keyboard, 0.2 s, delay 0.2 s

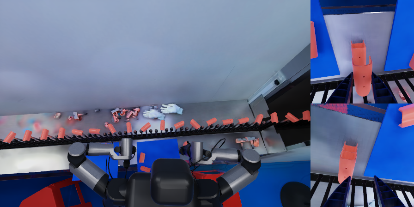R 206 1189 225, -8 96 25, -95 0 -31, 41. L -220 1193 205, -17 98 14, -98 -16 -9, 31. Camera 1291, -1 89 45, 100 1 0

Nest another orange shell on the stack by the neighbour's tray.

R> a24 f5 s19 k1 q15 l2 L> x11
